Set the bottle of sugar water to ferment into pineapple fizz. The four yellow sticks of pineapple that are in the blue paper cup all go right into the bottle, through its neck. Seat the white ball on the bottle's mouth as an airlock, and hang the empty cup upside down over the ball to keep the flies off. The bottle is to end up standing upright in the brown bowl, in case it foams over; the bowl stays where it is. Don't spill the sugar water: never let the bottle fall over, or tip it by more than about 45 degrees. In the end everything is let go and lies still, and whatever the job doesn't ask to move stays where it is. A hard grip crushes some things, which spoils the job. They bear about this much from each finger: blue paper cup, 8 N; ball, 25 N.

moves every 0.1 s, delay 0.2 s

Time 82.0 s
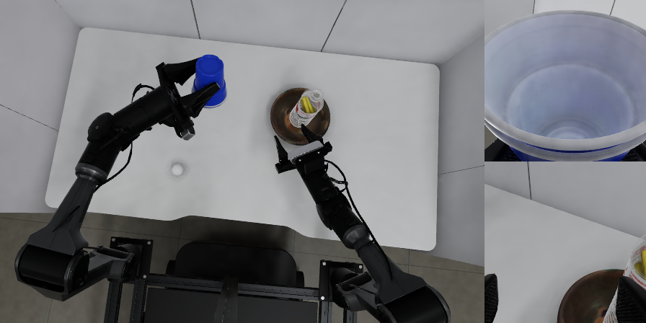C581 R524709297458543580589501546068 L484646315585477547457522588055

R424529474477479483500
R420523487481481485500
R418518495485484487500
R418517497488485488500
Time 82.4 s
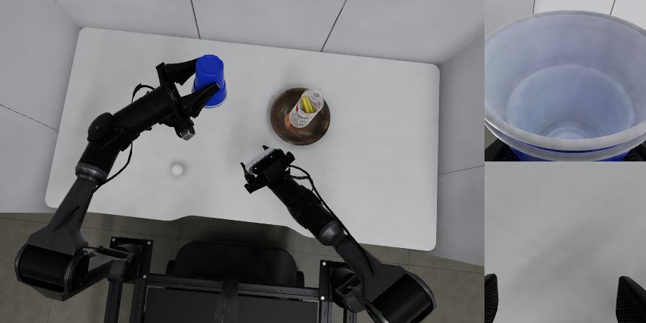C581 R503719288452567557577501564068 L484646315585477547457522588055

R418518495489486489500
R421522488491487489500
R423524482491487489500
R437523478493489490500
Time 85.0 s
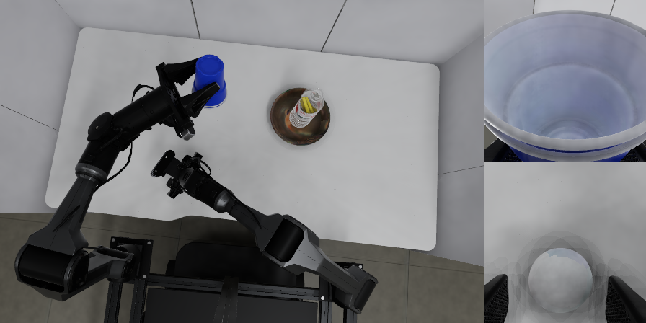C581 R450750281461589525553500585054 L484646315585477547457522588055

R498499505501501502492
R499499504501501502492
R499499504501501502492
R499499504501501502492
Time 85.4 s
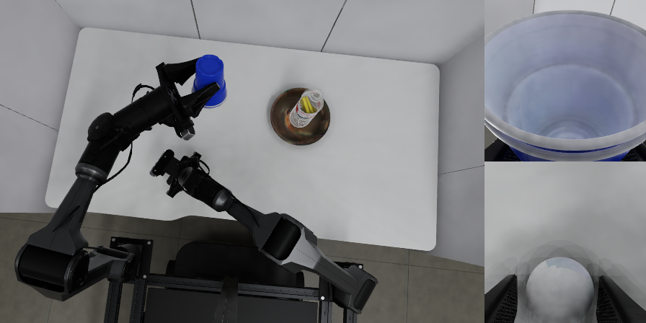C581 R449751282461588525553500585044 L484646315585477547457522588055

R500500503500500501492
R501487501500500500493
R501474500499500500494
R518460500498503499495
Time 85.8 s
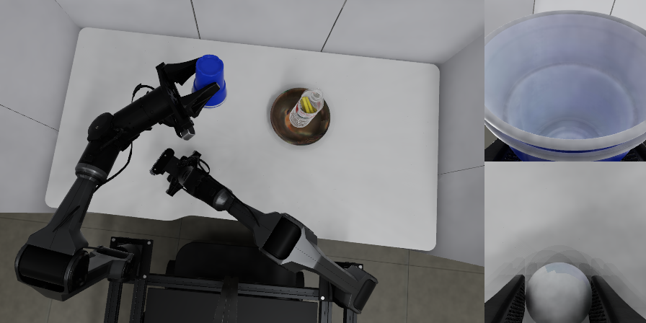C581 R449750283459588526554500584036 L484646315585477547457522588055

R535449501498504498495
R558454499496507496506
R575466495495509494500
R584474493494510494500
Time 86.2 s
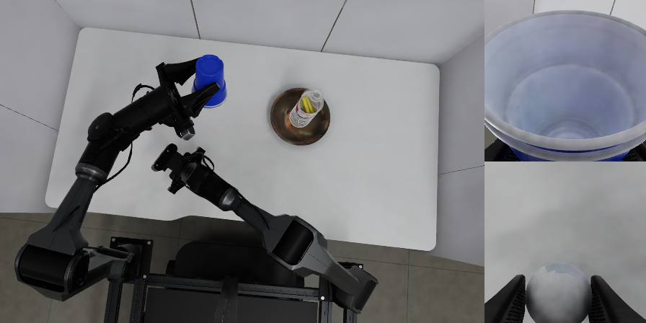C581 R455738284461588527557500582036 L484646315585477547457522588055

R585476493495511495500
R583472499497513497500
R581469503499515499500
R577464512502517502500
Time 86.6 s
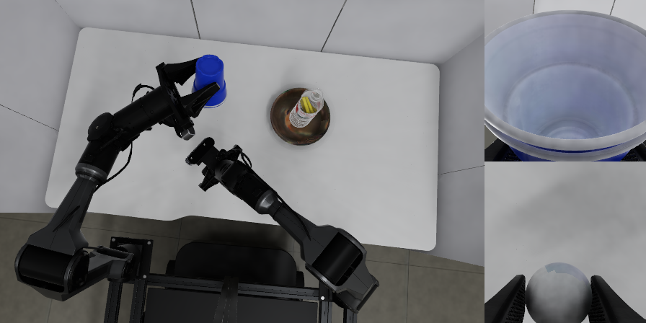C581 R482727285469591528566500575036 L484646315585477547457522588055

R574461519504518503500
R569456526506519504500
R566454529508519505500
R565452528509519505500
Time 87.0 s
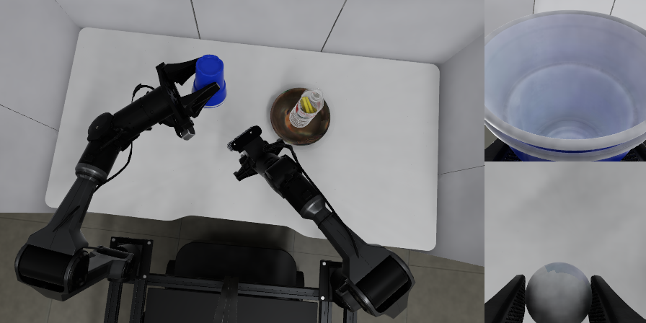C581 R507714292472588538580500560036 L484646315585477547457522588055

R566451526509518505500
R567450520510518504500
R567448516511518504500
R557454509510516503500
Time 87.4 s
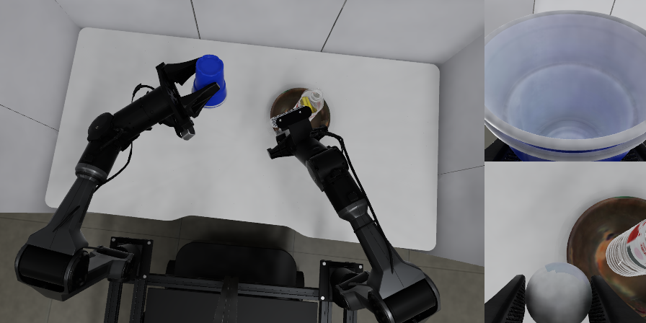C581 R529698303477581553592500540036 L484646315585477547457522588055

R550460505508513502500
R529476501505508501500
R514488498502504501500
R503496497
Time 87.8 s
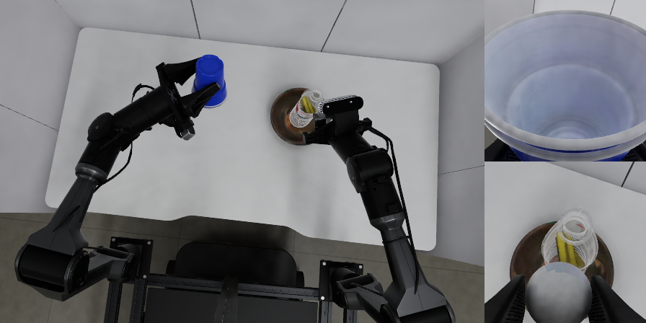C581 R548684308485573566597500523036 L484646315585477547457522588055

R500498497
R500498497
R500498497
R500498497
R500499498
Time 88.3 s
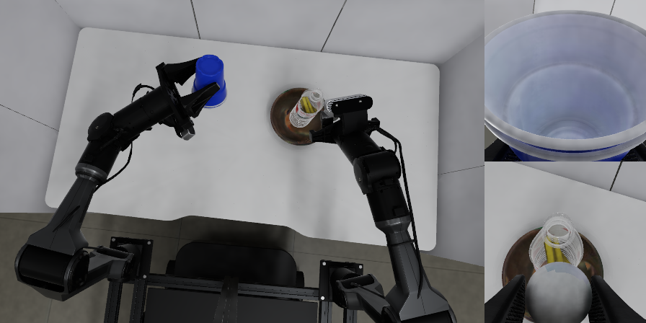C581 R550682308486572567598500521036 L484646315585477547457522588055

hold
hold
hold
hold
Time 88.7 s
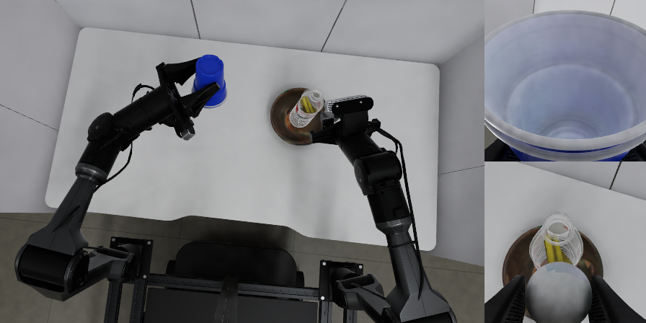C581 R550682307486573567598500521036 L484646315585477547457522588055

R497502513503499500500
R494506526505499501500
R491508539508499501500
R490511546510499502500
R491514542509500502500
R492516536509500501500
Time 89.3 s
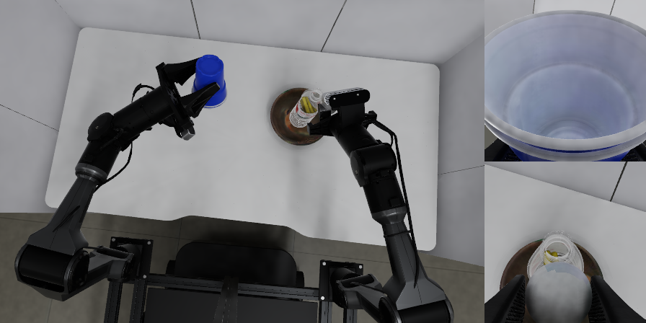C581 R548684314485570570598500521036 L484646315585477547457522588055

R495517524506500501500
R497517514504499500500
R498515506
R499512503
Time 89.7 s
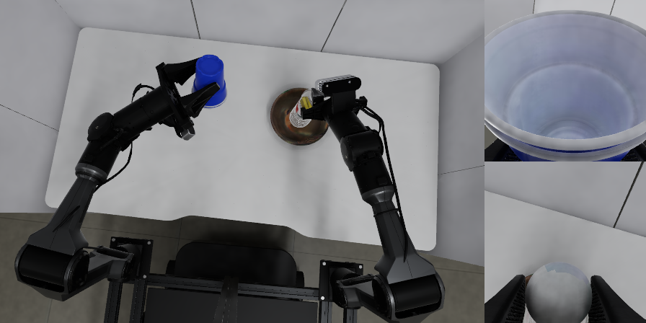C581 R546688324484563576598500521036 L484646315585477547457522588055

R499508502
R499507502
R499507502
R499506501
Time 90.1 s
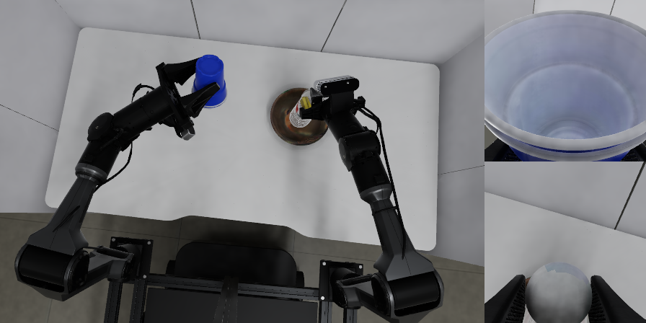C581 R546690325483563576598500521036 L484646315585477547457522588055

R500504501
hold
hold
hold
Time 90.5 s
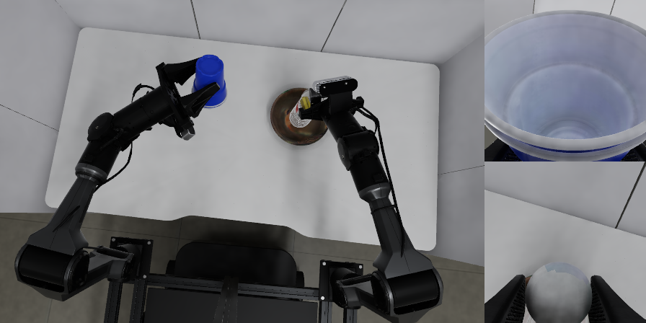C581 R546691325483563576598500522036 L484646315585477547457522588055

hold
R500500500500501500524
R500500500500501500524
R501492489500500501514
